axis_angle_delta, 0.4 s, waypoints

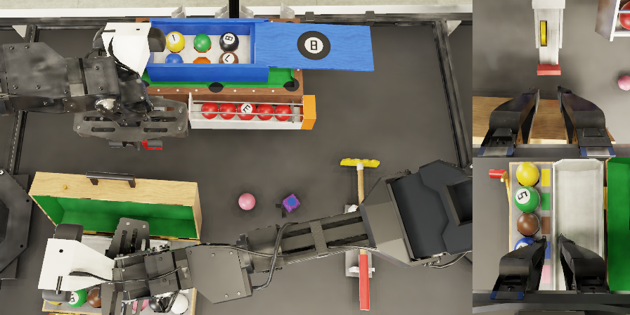R -94 200 85, 5 55 -84, 100 -8 0, 13. L 101 140 152, 7 -1 -100, -3 -100 1, 19. Camera -144 -2 782, 33 0 -95, -1 -100 -1

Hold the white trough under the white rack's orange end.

right position: 0.1 -0.1 -0.7; rotation: -0.98 -0.21 -0.01 0.1; gripper: 1.3
left position: 0.0 0.1 -0.1; rotation: 0.75 -0.63 -0.19 0.2; gripper: 2.0
